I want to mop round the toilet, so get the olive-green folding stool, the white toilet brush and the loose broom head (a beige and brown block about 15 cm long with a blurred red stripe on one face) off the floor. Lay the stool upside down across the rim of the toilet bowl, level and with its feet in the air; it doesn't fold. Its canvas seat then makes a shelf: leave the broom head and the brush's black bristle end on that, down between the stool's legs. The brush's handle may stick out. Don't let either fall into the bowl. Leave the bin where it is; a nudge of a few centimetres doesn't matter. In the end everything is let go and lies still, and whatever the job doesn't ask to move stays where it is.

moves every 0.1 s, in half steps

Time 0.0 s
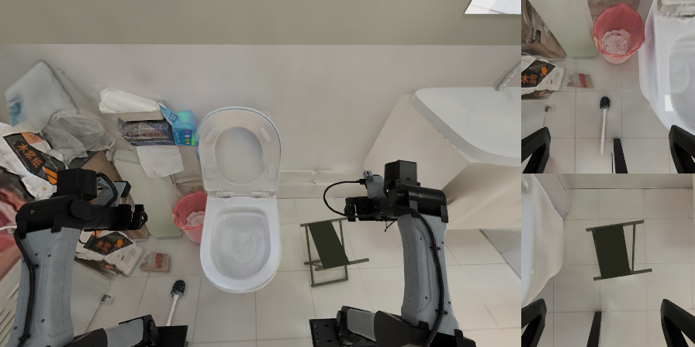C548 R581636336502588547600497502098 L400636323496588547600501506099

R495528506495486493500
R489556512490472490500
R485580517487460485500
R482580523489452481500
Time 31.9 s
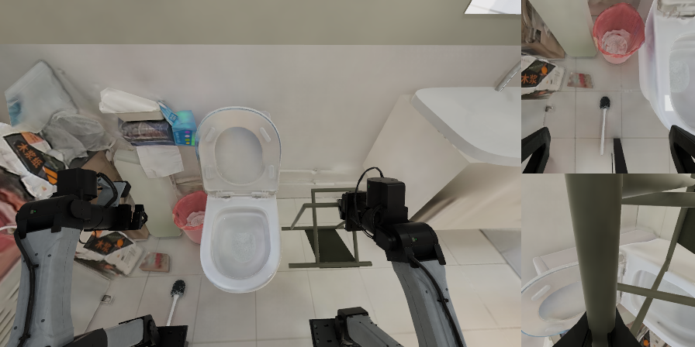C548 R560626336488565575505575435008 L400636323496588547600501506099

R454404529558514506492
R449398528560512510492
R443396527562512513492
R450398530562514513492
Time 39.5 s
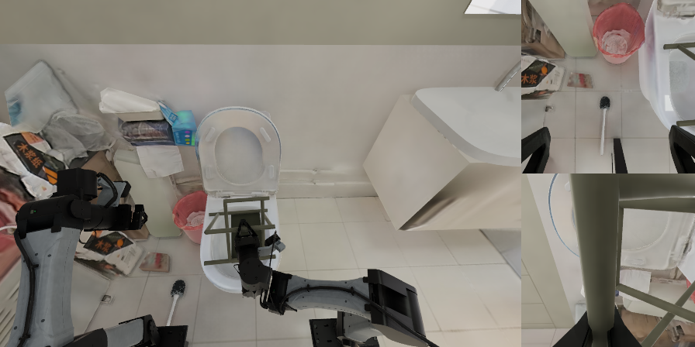C548 R488641326480502598497600497008 L400636323496588547600501506099

R501552480
R500554483
R500558483497498495492
R501560480495496493492
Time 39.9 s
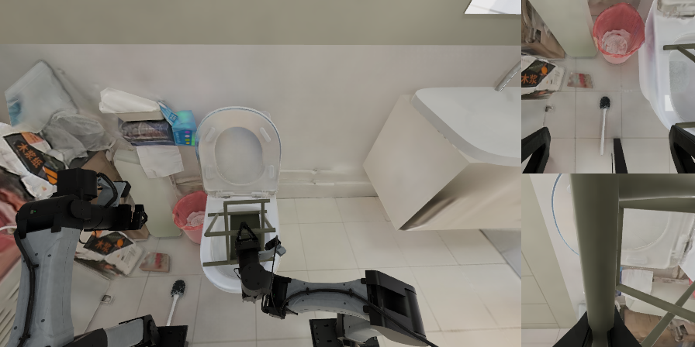C548 R489641324481501598495600498008 L400636323496588547600501506099

R501564480494496492492
R501566480494496492492
R501562484494496492492
R500560490494496492492
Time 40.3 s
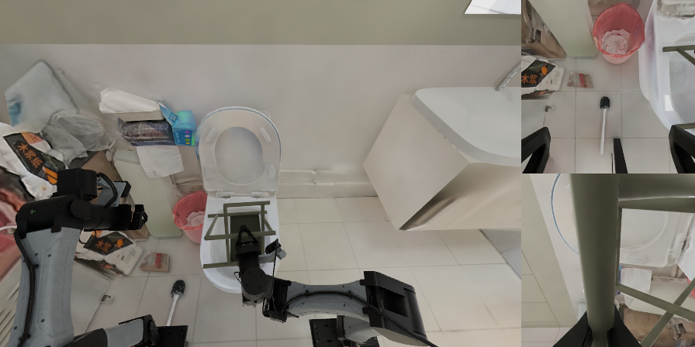C548 R489643322480501598495600498008 L400636323496588547600501506099

R500558493494496492492
R500556493495498493492
R500556493494498492492
R500556493494496492492
R499554496496496491492
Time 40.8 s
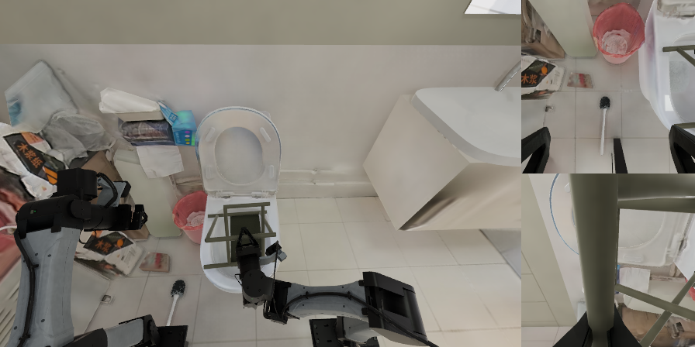C548 R489645321480501598496600498008 L400636323496588547600501506099

R499546498495498493492
R499530503
R499514503
R499508503
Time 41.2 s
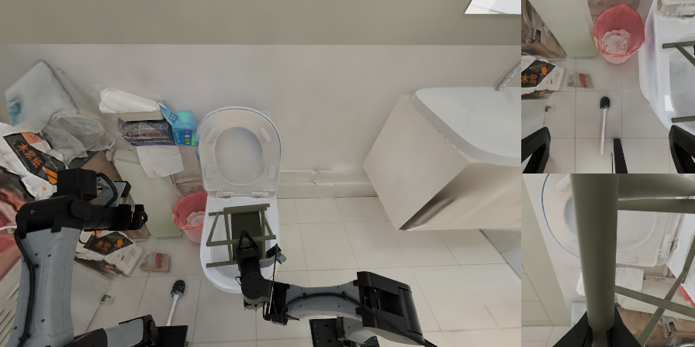C548 R489649321480503598498600497008 L400636323496588547600501506099

R497506499
R497504499
R497504499
R497504499
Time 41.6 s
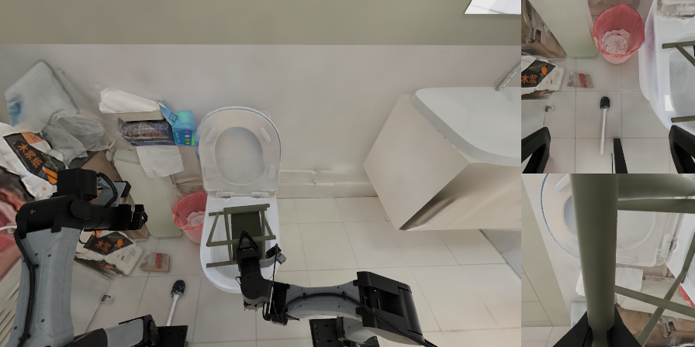C548 R489649321480503598498600497008 L400636323496588547600501506099

R497502499
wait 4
R497502499500498500537
R497502499500498500537
R500502500502500492527
